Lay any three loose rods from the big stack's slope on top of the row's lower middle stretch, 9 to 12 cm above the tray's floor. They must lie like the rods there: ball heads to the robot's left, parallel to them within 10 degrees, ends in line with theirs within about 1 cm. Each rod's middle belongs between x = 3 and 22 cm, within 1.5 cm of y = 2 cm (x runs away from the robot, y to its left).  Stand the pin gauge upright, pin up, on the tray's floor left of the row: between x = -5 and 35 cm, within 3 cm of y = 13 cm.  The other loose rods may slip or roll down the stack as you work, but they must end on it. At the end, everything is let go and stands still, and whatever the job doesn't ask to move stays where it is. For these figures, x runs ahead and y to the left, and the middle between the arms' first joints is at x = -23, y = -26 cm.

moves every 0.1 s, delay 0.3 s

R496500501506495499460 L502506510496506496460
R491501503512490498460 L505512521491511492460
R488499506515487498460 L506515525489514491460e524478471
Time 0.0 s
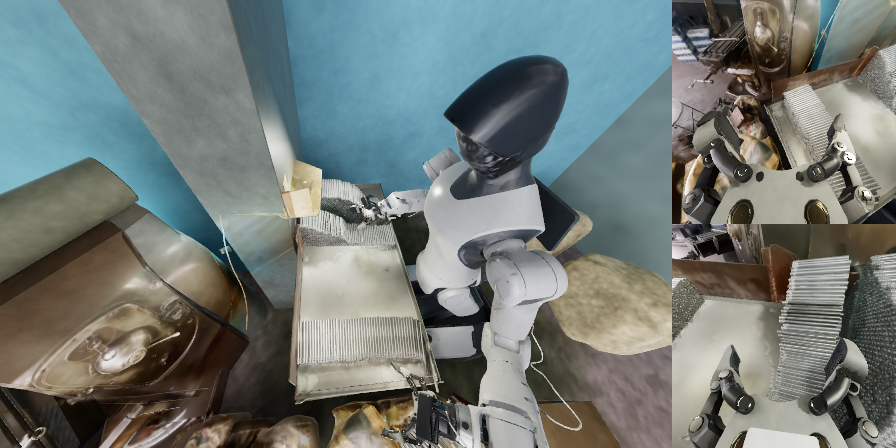C551 R513707424406526477476498597121e650682448 L521665253409528529531501595121e629689281

R488499506515487498460 L506515526490514491460e525473467
R487498506515488499460 L507518525489514489465
R487498506515488499460 L506517526489514489479
R487498506515487498461 L506515526489514490493
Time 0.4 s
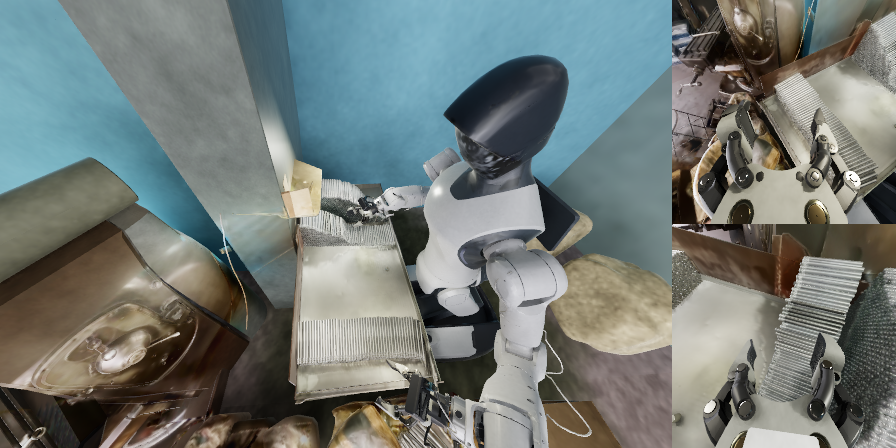C551 R510708424412534467460482590065e644683457 L523670263418542540547509588063e634683273

R487498506515487498475 L506515526489514491500e507468469
R487498506515488499489 L506515525490514491500e505464467
R487499506515488499500 L508518525489514489500
R488499506515487498500 L508517525489514490500
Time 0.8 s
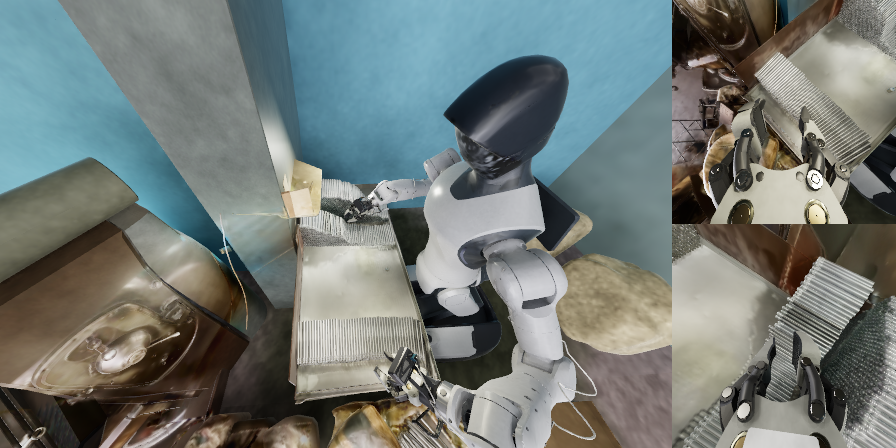C551 R506708426420545460443467575014e634683468 L524676274433558546565514575043e636673262

R488499505515487498500 L507515526489514490500
R487499505515488499500 L506515525490514490500e482462472
R487499505515487498500 L506514525490515491500e478457472
R488499505515487498500 L508517524489514490500
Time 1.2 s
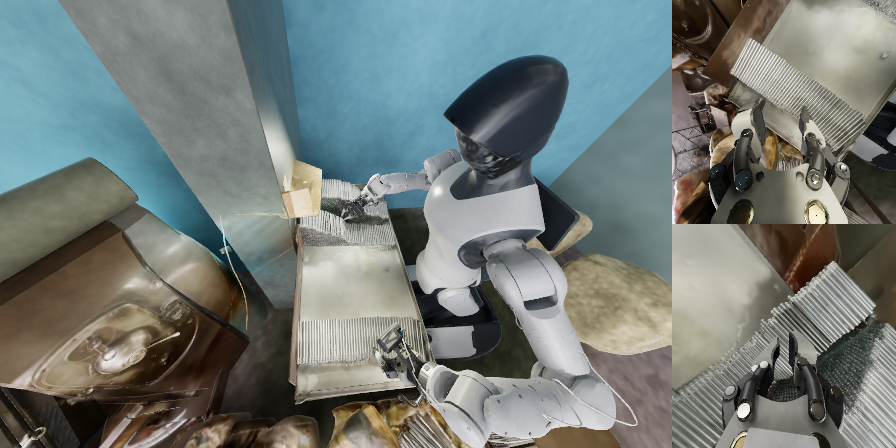C551 R502708428429556457430455555012e622680478 L528684284453574547580514559043e634660251

R487498506515488499500 L508516525489514490500
R488499506515488498500 L509515527489515491500
R487499506515488498500e464470521 L511516528488515491500
R487498506514488499500e466468520 L513517528490511493500
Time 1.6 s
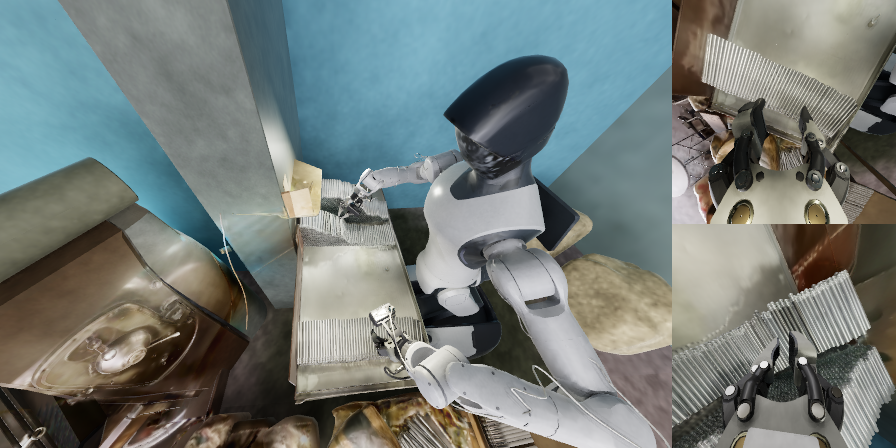C551 R497709430439567457421448531012e609674486 L530691295473586544591509540043e622640241

R489499508514488499500 L517520523489509493500e446415515
R491498505510492499500 L517518518493507494500e465466513
R490498503508494499500e480487504 L514514523498503497500
R489500503510492499500e477486503 L513514528
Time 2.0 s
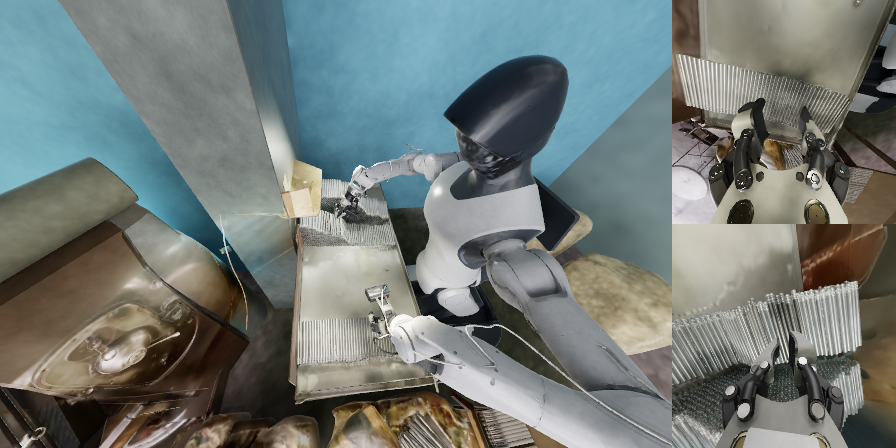C551 R494710432449577462415447506012e597666491 L534697307487593535597505524043e605610239

R490501505510492499500 L515514528
R488501502505496500500 L516514527
R487505499 L516514530
R487507499500499500500e487494499 L518514532
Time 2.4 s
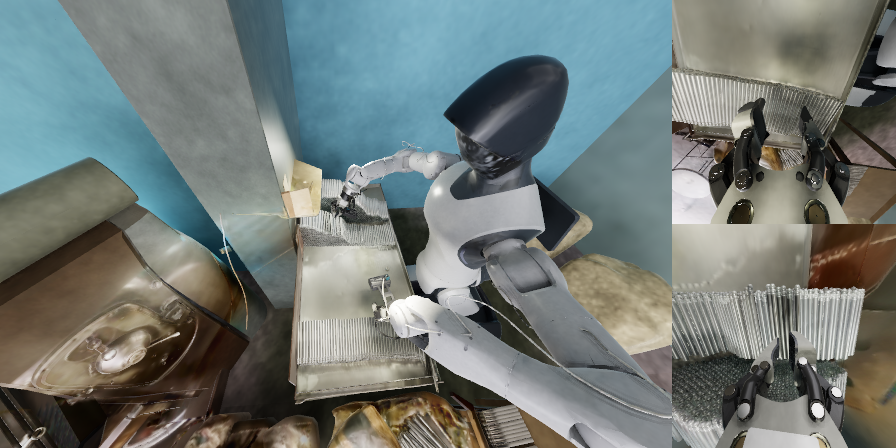C551 R490710433455583467415449490012e589662491 L539702317489594534597503523043e593602244

R492505499e489486504 L513509520e483502507
R490505503 L513510520e482504507
R486507502 L512513526
R485510499 L518515532
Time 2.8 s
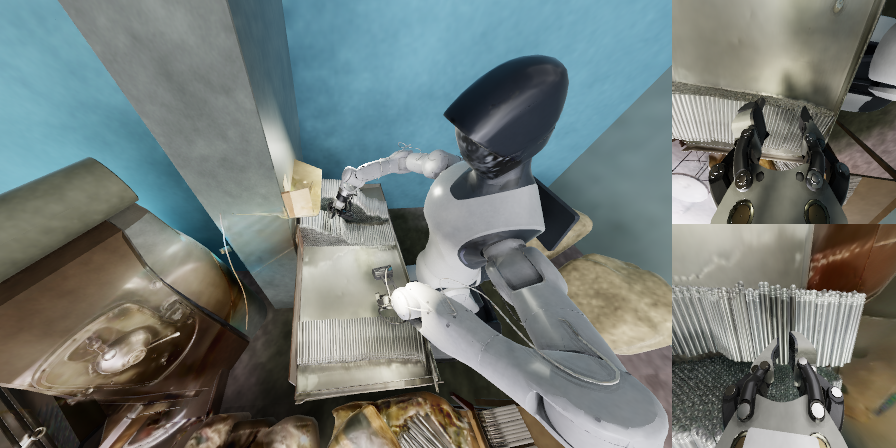C551 R486712433455583467415449488012e584663490 L544707328490594534598502522043e582601248

R490506498e490492500 L514510521
R497502498e493485505 L514509521
R499499503 L513512527
R499499503 L518514532
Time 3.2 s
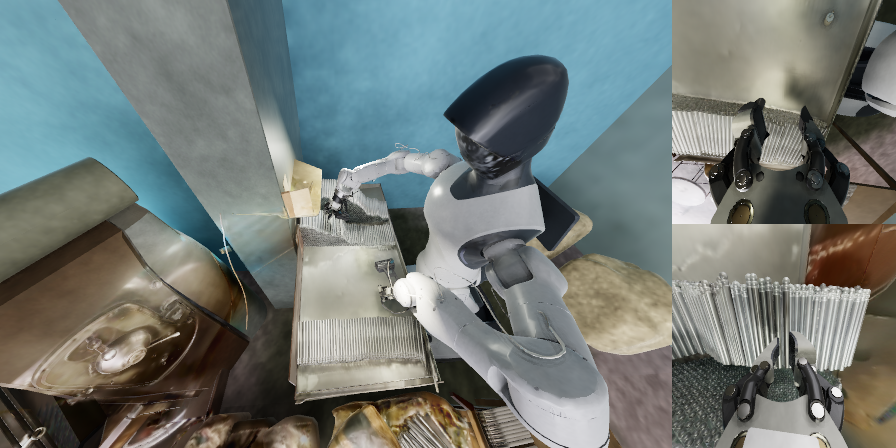C551 R481716432455583467415449488012e581662489 L549712337490594534598503522043e572603254

L514510522
Re497489504 L514510522
Re496487505 L513512527
R499499502 L517514532
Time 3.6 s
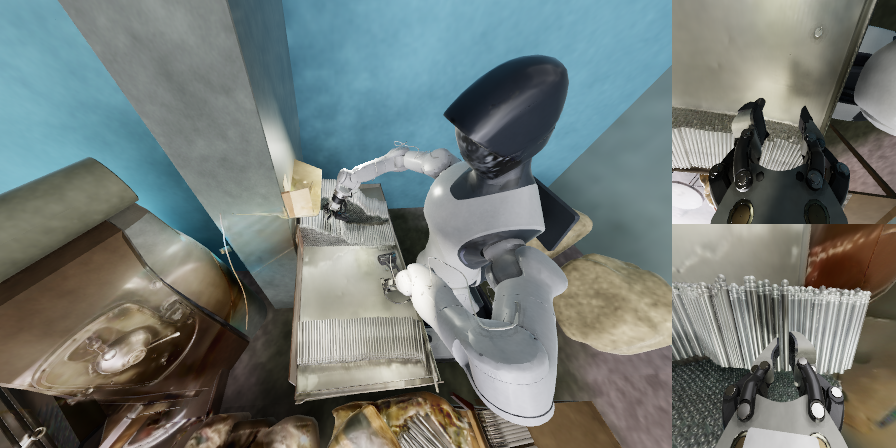C551 R481715433455583467415449488012e580659490 L553716347490594534598503522043e561607262

L512510521
L511512521
L509516526
Re497488504 L513519531
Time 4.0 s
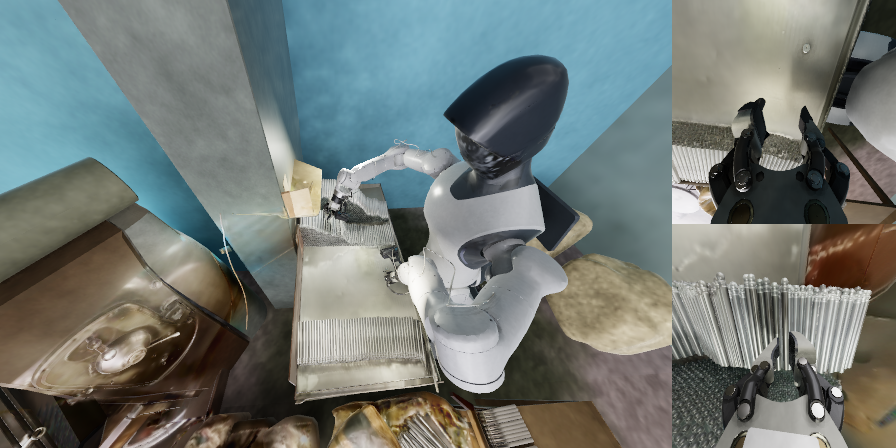C551 R481715433455583468415449488012e579656491 L558721357490594534598502522043e552613271

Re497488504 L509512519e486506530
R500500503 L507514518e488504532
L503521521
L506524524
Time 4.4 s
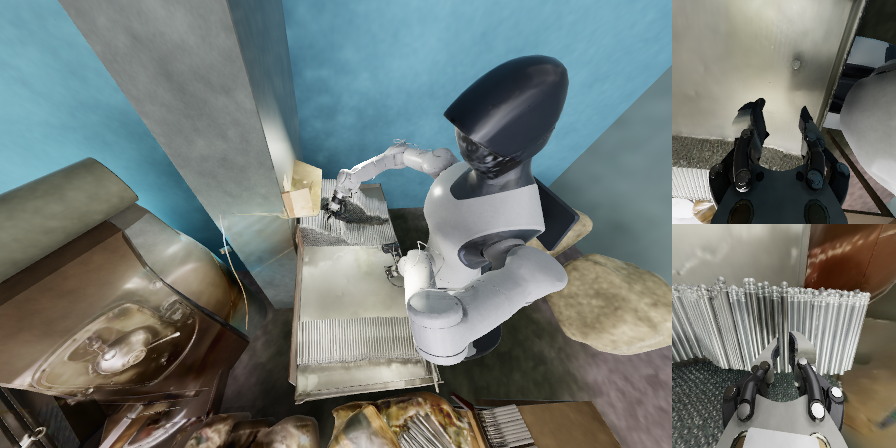C551 R481715433455583468415449488012e578655492 L562727367491593535598501522043e546620282

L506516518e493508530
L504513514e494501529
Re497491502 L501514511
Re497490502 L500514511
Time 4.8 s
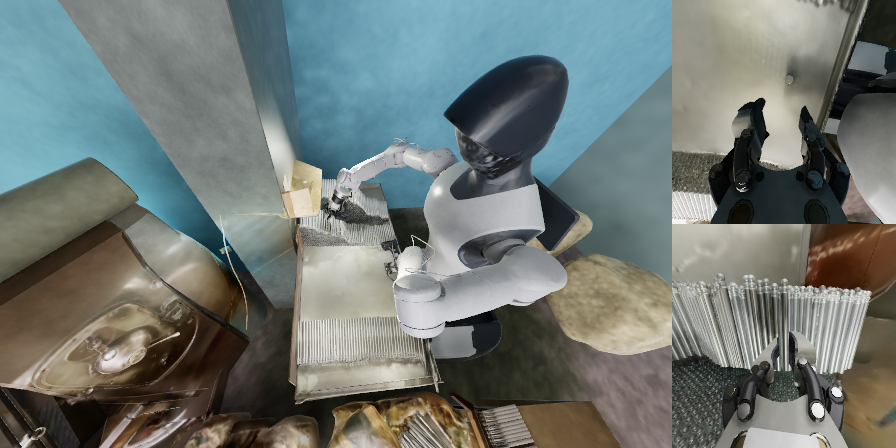C551 R481715433455583468415449488012e578653492 L563735375491593534597501522043e542625294

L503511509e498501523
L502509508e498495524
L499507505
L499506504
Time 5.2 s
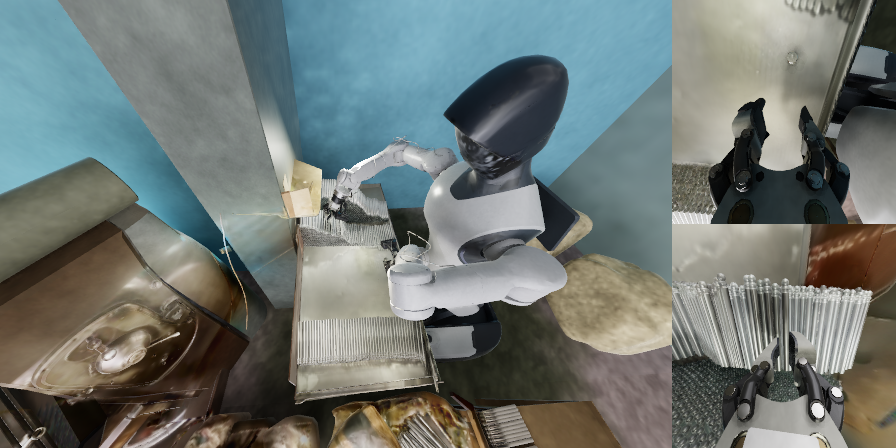C551 R481715433455583468415449488012e578652492 L564740380491593534597501522043e541627302

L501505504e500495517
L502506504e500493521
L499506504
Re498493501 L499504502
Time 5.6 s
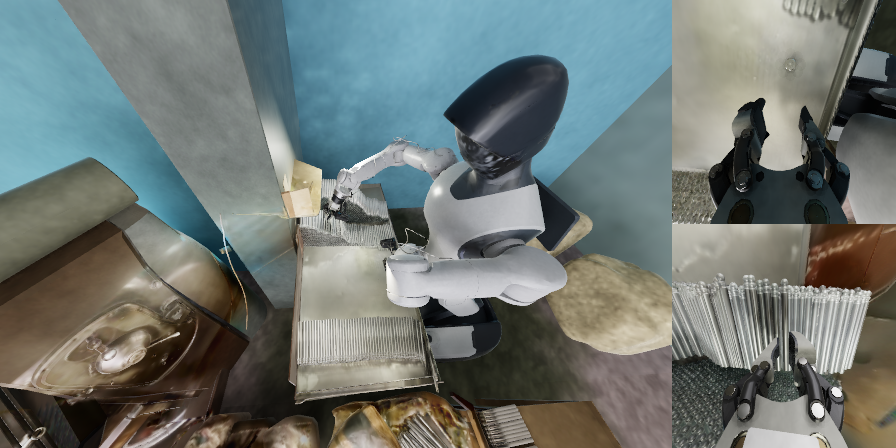C551 R481715433455583468415449488012e578651492 L564742382491593534597501522043e540626309

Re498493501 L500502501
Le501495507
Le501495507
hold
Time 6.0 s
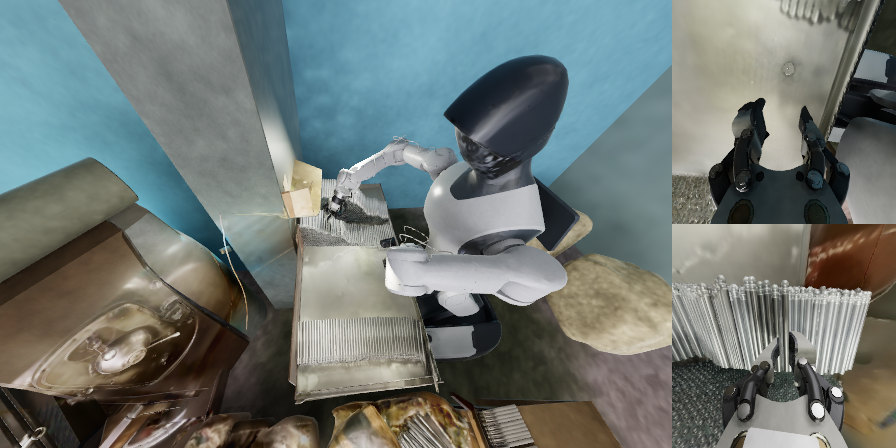C551 R481716433455583467415449488012e577650493 L564743383490593534598502522043e541625313

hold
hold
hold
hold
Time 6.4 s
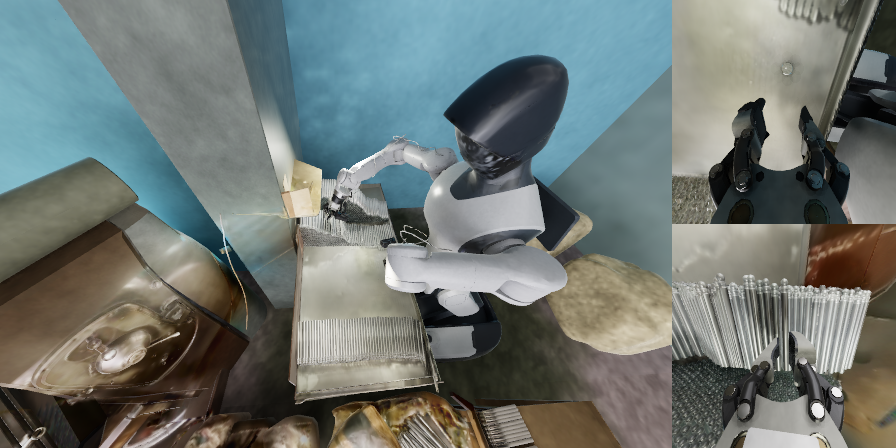C551 R481716433455583468415449488012e577650493 L564744383490594534598502522043e541624315

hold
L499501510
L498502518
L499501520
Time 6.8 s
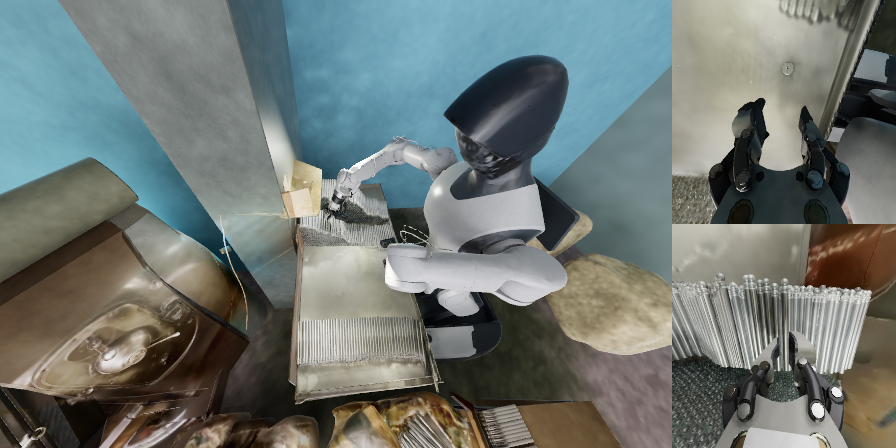C551 R481715433455583468415449488012e577649493 L564744383490594534598502522043e541624316

L501501516
L501501513e503497516
L501501511e503495516
L499501508
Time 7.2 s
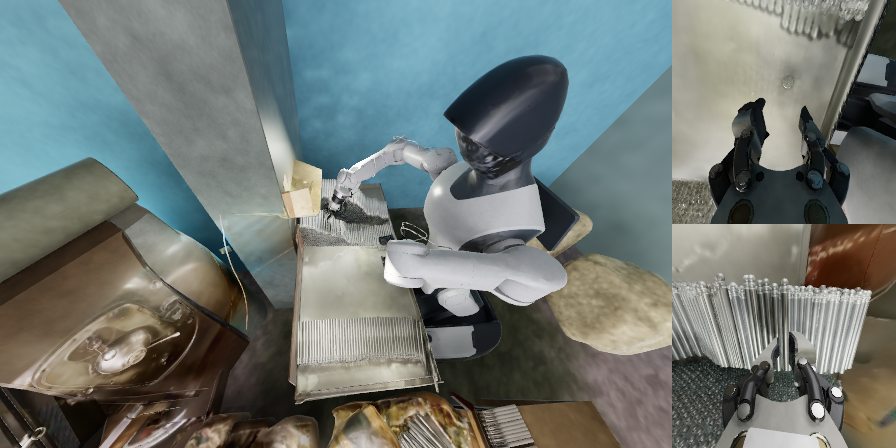C551 R481715433455583468415449488012e577649493 L562744390490594534598503522043e541625319

L498501506
L500501507
L501501508
L502500507
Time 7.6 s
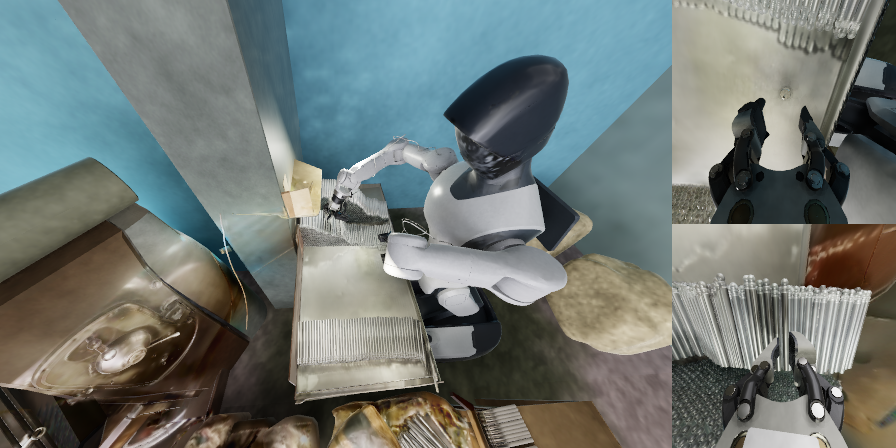C551 R481715433455583468415449488012e577649493 L562745393490594534598503522043e542625324

L502500503
L502500501e501497504
L502500501e501497504
hold
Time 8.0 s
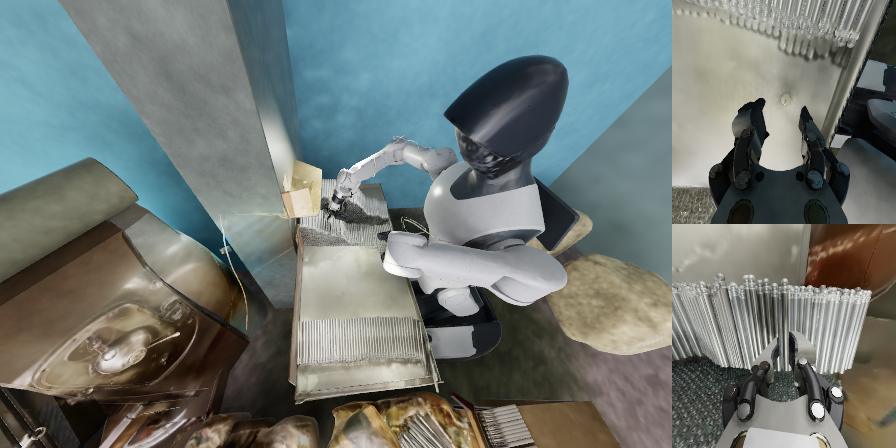C551 R481715433455583468415449488012e577649493 L562745395490594534598503522043e542625325

hold
hold
L500502501
L500505503
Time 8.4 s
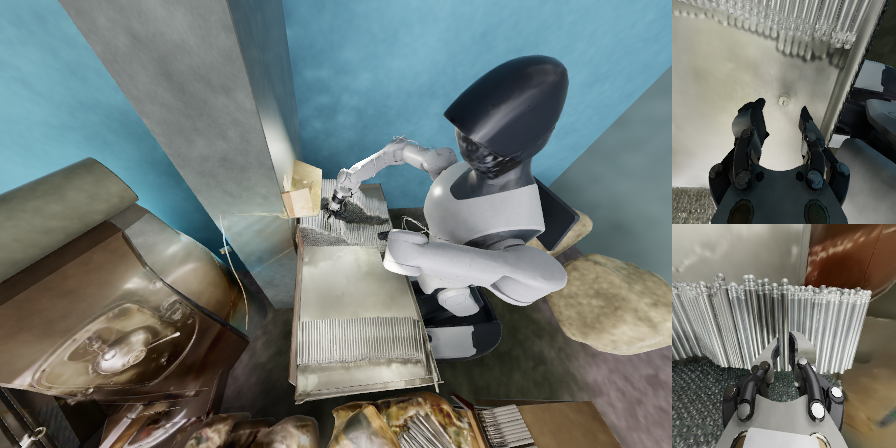C551 R481715433455583468415449488012e577649493 L563745395490594534598502522043e543625326

L500507504501500500500
L501507503
L501507502
L501506503
L501506503
